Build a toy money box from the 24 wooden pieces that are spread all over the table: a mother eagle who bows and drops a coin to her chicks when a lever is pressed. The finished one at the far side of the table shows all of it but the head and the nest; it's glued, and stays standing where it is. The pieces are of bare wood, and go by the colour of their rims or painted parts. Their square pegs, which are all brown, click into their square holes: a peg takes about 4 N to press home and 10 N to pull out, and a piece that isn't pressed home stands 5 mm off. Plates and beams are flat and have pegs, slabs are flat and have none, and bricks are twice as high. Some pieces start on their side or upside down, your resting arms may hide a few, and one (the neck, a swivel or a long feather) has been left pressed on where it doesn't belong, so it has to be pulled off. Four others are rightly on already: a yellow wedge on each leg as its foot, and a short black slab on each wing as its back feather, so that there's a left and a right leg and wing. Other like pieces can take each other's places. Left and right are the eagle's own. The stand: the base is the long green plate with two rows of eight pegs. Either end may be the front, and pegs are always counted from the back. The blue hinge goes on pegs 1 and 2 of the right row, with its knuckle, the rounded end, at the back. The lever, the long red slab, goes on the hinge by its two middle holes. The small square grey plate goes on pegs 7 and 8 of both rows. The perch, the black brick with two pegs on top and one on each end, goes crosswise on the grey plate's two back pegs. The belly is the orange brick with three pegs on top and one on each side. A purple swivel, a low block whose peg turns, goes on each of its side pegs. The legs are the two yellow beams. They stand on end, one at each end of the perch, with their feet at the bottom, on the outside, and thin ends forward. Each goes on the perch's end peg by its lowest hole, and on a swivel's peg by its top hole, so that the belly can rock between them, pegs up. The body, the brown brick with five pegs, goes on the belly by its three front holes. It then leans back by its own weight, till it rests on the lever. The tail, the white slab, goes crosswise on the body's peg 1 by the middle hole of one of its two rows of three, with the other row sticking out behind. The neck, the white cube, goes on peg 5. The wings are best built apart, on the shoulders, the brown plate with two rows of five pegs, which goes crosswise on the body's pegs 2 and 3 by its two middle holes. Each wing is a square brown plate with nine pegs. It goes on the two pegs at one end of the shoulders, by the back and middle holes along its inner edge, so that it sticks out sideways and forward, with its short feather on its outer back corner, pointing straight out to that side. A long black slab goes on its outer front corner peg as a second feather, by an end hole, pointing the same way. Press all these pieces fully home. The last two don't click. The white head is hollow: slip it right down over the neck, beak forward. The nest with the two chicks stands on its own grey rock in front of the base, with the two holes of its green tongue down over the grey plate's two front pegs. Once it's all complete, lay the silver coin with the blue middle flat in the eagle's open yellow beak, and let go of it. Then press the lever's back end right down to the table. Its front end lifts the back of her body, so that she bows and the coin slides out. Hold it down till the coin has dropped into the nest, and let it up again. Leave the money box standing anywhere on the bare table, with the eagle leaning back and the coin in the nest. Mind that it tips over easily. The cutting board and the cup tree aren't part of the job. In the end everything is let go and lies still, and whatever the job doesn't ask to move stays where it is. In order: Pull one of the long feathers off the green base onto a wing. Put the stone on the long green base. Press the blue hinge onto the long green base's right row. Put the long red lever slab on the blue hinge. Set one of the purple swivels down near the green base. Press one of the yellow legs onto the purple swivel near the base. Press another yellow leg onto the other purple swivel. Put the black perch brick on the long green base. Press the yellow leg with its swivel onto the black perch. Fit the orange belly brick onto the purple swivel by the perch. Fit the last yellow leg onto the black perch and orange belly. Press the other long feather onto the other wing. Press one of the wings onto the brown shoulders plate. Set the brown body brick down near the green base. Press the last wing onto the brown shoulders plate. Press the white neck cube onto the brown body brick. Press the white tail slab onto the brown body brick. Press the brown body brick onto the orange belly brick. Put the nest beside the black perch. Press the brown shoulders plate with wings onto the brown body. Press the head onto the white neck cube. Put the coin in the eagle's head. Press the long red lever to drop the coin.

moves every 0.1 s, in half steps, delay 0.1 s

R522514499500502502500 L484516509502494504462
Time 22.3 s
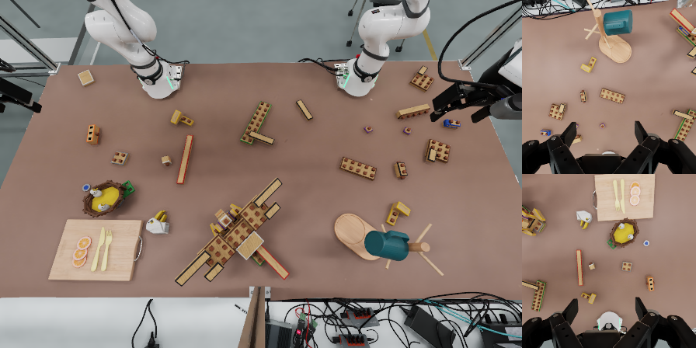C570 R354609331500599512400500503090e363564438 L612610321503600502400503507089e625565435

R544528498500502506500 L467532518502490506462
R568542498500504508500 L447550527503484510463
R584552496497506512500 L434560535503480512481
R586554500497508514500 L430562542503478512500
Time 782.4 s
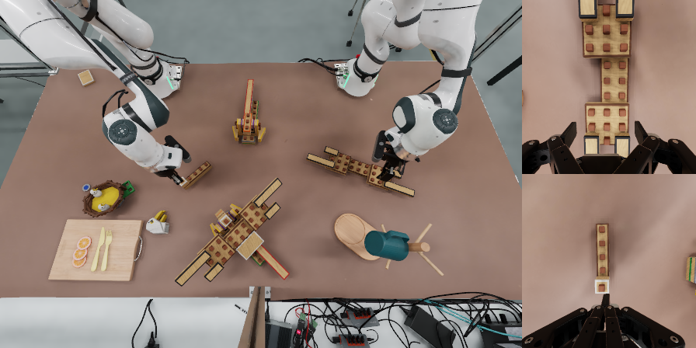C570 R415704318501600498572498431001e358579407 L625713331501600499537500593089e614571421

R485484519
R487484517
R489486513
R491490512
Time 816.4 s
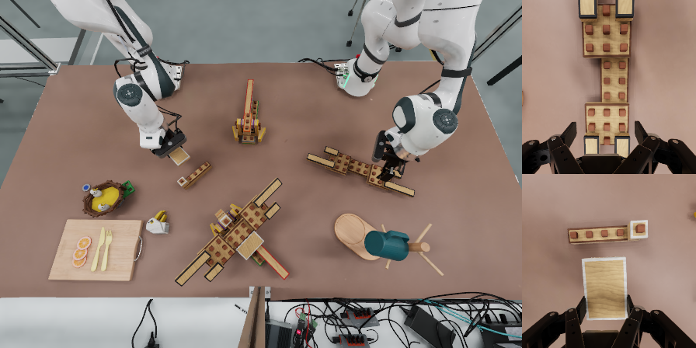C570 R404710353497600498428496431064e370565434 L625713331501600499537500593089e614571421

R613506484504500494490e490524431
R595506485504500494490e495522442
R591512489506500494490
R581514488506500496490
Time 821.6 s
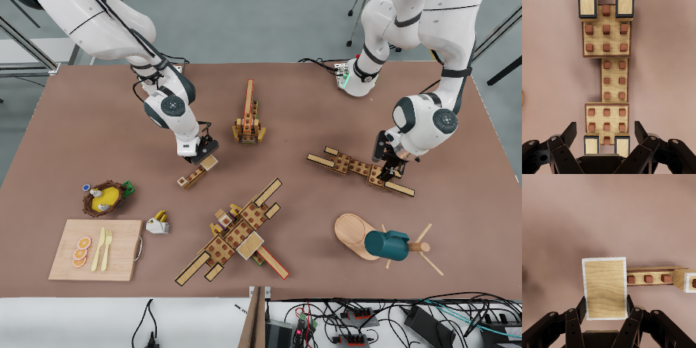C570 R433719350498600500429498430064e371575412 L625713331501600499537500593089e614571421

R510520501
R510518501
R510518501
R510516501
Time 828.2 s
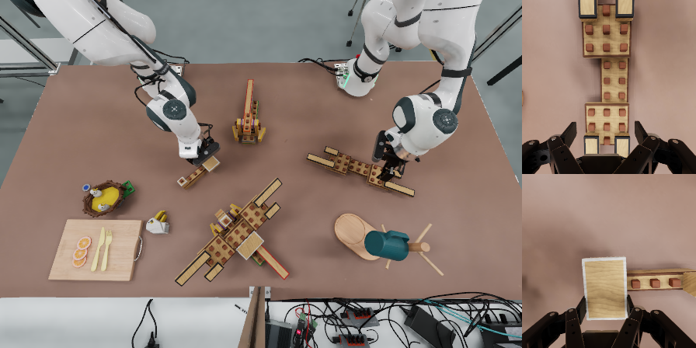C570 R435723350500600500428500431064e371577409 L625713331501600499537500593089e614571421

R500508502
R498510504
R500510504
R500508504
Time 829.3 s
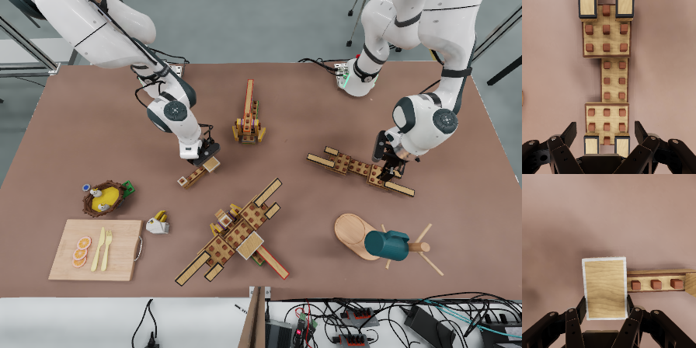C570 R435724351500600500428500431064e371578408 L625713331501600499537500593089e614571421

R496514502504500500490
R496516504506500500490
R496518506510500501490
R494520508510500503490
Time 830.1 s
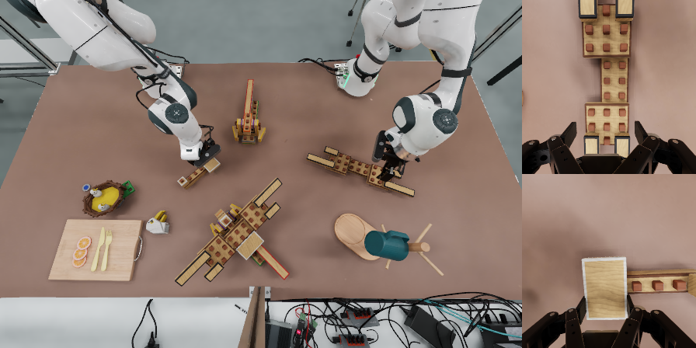C570 R435726351499600502428501431064e371579406 L625713331501600499537500593089e614571421

R494514508510500501490
R494514508510500501490
R494514508508500500490
R494514508508500498490
R494514508508500498490
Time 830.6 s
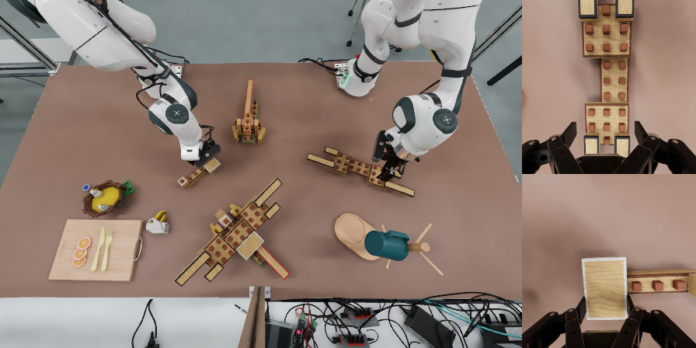C570 R435726351499600502428501431064e371579406 L625713331501600499537500593089e614571421

R496510506506500500490
R496506504504500500490
R498502502502500500490
R498498500
R498498500500500500526
R498498500500500500526
R498498500500500500526
R498498500500500500520
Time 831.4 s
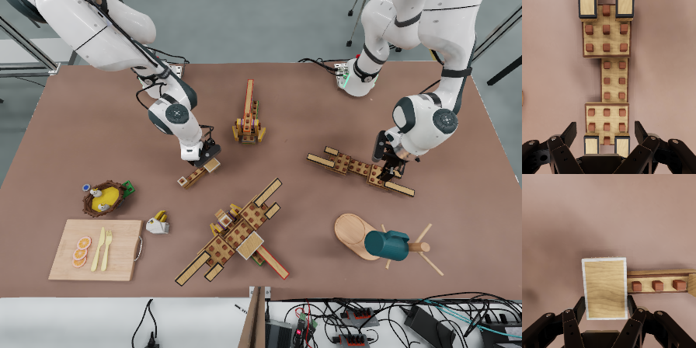C570 R435726351499600502428501431076e371579406 L625713331501600499537500593089e614571421

R498498500500500500507
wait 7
R500492502
R500488500
R500476500
R500464500
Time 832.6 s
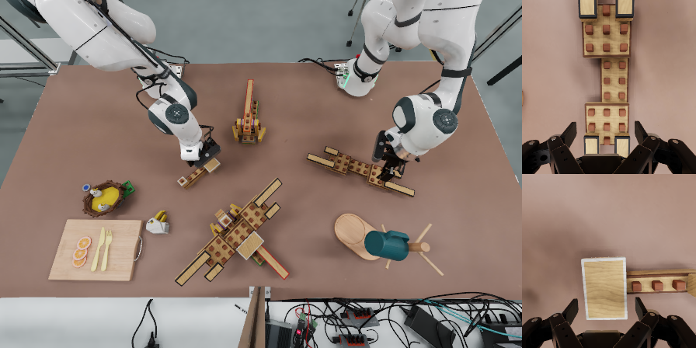C570 R435726350499600502428501431090e371579407 L625713331501600499537500593089e614571421

R500448502
R496434506
R488422505
R484416507
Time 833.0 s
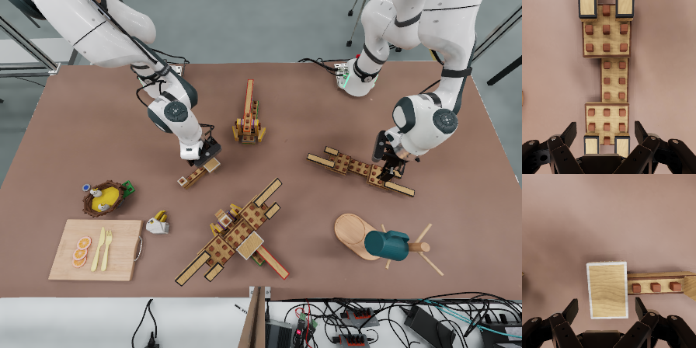C570 R437721349500600502427501431090e371578409 L625713331501600499537500593089e614571421

R482434509
R481454511
R483476513
R485488517
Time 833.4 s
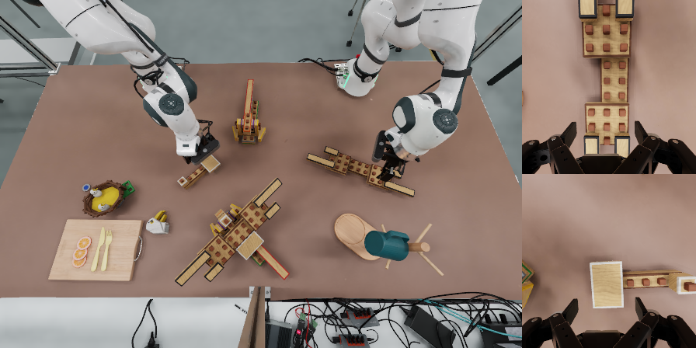C570 R437713348500600500427500431090e371574414 L625713331501600499537500593089e614571421

R485492517
R485492517
R485492515
R487492511
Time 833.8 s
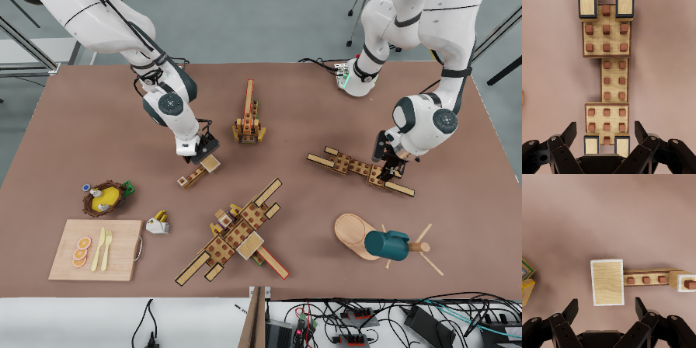C570 R436713349500600502427501431090e371573415 L625713331501600499537500593089e614571421

R492492508
R496494504
hold
hold
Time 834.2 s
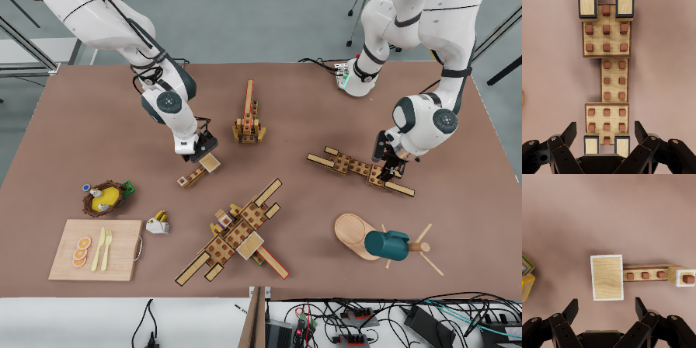C570 R435712351499600502428501431090e371572416 L625713331501600499537500593089e614571421

hold
R502504498
R502504498
R502504498
R502504498
R502504498
R502504498
R502504498
R502504498
R502504498
R504502498
R504502498
R504502498
R504488496500508500470
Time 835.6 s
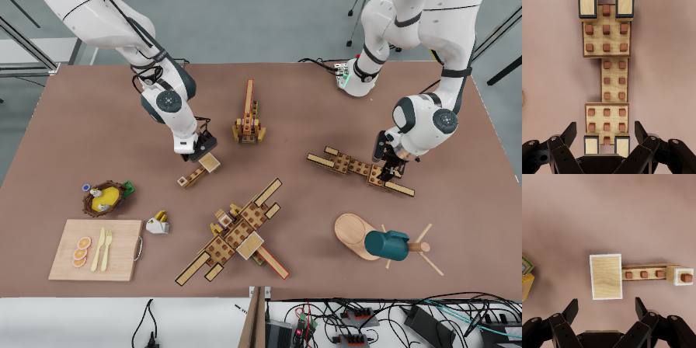C570 R434711350498600502428500431090e371572417 L625713331501600499537500593089e614571421

R502472494498516502470
R497466486496532504471
R491460480492544508487
R483462473489552509500
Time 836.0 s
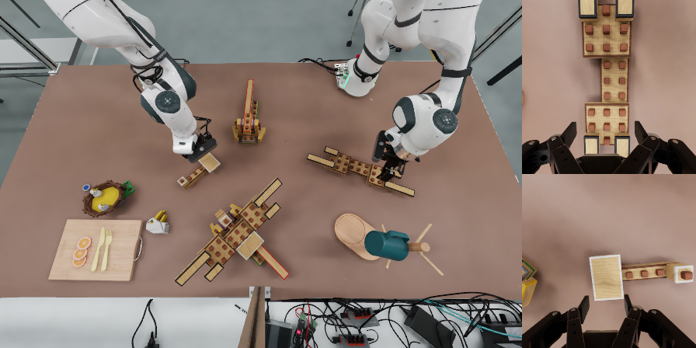C570 R435710350499600502422501437060e371572417 L625713331501600499537500593089e614571421

R479466471487554511500
R478470469487556511500
R476474467485556511500
R476476465485556511500
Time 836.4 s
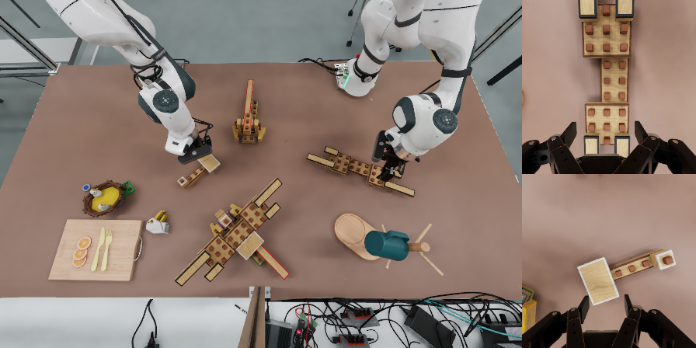C570 R433708346497600500408498460060e372571419 L625713331501600499537500593089e614571421

R474478463483554511500
R472480460483554511500
R472480459481554511500
R472482459481554511500
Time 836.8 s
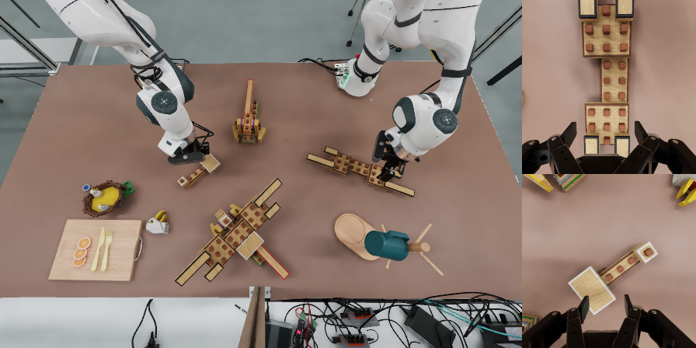C570 R430708343495600497401495487060e372572419 L625713331501600499537500593089e614571421

R474484459481552511500
R476488459481552511500
R476490459482552509500
R478496461482554507500
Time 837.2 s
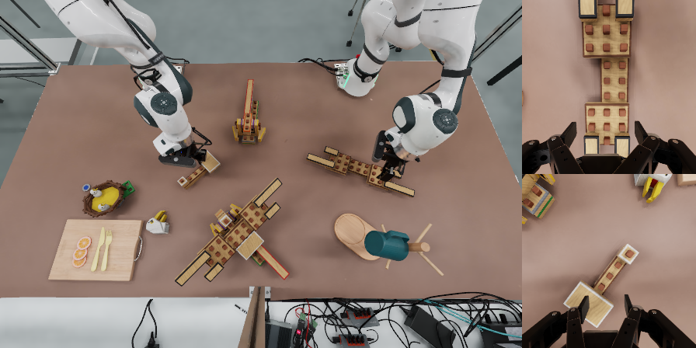C570 R427707338491599493401492514060e373572418 L625713331501600499537500593089e614571421

R478500461482554507500
R482508461480552505500
R486516463480552505500
R492524468480550503500
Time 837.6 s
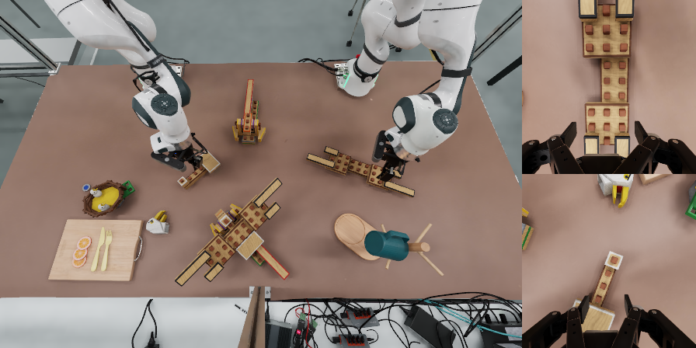C570 R424707335487599490408492538060e374572418 L625713331501600499537500593089e614571421

R498528470482546501500
R503526472484536499500
R503524474486528499500
R503522474488522501500
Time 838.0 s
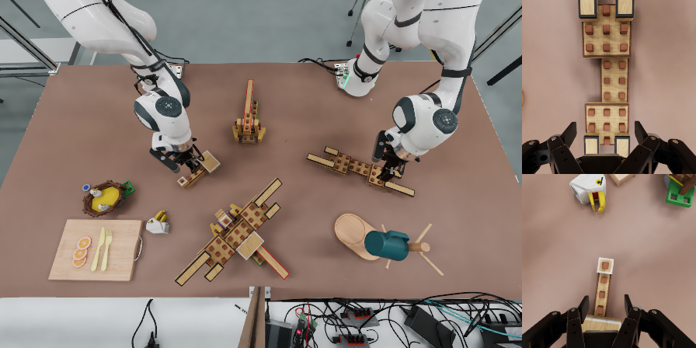C570 R422710333484598486421495561060e375573416 L625713331501600499537500593089e614571421

R503522474488518501500
R505522476488518501500
R505522476488516501500
R505518478490510501500
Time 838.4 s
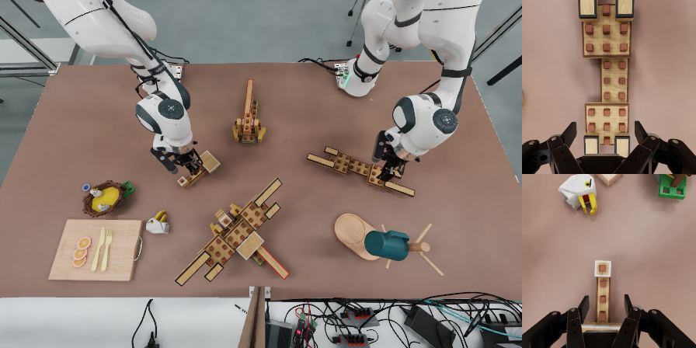C570 R421713332482597485427497568060e375574415 L625713331501600499537500593089e614571421

R507512478492506502500
R507506480494502500500
R507504480494502502500
R507504480494500502500
